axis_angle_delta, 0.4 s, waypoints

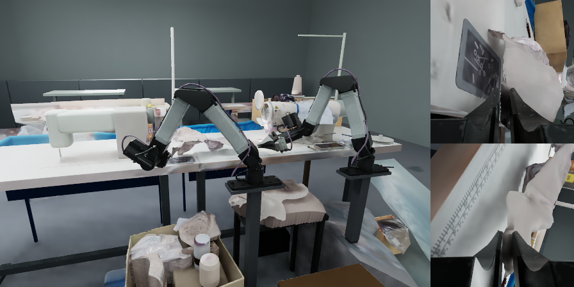R 318 85 53, 19 90 -39, 11 37 92, 9. L 299 545 50, 95 -29 -11, 1 -31 95, 9. Camera -827 626 438, 92 -25 -29, -26 -97 0

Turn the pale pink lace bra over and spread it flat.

right position: -0.5 -0.4 -1.2; rotation: -0.78 0.60 -0.21 2.5; gripper: 0.0
left position: 0.0 0.3 -0.8; rotation: 0.30 0.76 0.58 2.4; gripper: 0.0
